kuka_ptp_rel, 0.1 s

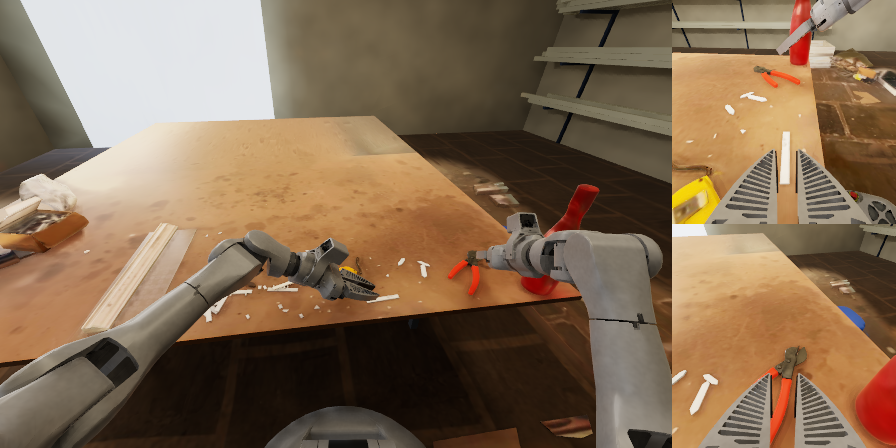R joints -64 -14 17 -120 11 -79 5, 485 -406 95, 76 -10 -64, -13 -99 0, 31. L joints 44 30 37 -90 -12 27 -54, 402 -70 42, 19 -81 -56, -97 -23 0, 24. Base. Camera -113 26 598, 84 0 -55, 0 -100 0

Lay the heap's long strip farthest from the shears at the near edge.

R: GRIP(32.3)
L: PTP_REL {A1 0.15, A2 1.53, A3 -1.26, A4 -2.37, A5 -0.84, A6 1.32, A7 -0.79}
L: GRIP(26.3)
